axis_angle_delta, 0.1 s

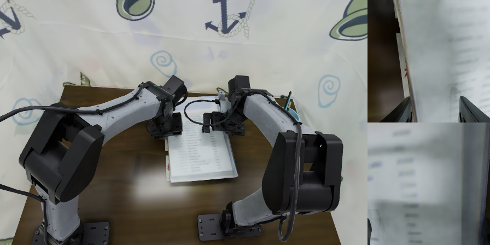R 308 -223 60, 13 14 -98, -2 -99 -14, 98. L 294 -60 56, -1 -28 -96, 2 -96 28, 41. Camera -3 -5 706, 47 -14 -87, -7 -99 12

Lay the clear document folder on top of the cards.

right position: -1.0 2.0 -1.1; rotation: 0.95 0.18 0.26 5.5
left position: 0.5 -1.2 0.1; rotation: -0.96 -0.23 -0.19 3.2; gripper: 4.0
